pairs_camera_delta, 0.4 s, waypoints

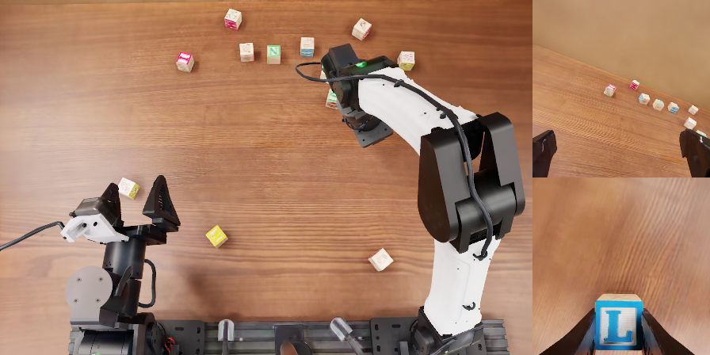R 230 -103 827, 45 14 88, 31 90 -30, 30. L -209 15 632, 3 -93 37, 92 -12 -37, 95. Camera 787, -1 -30 -95

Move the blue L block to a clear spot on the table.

R: position x=+5 y=+6 z=+3 rotation rx=+0.4 ry=+2.2 rz=+0.1 grip=-30 | L: position x=+0 y=+0 z=+0
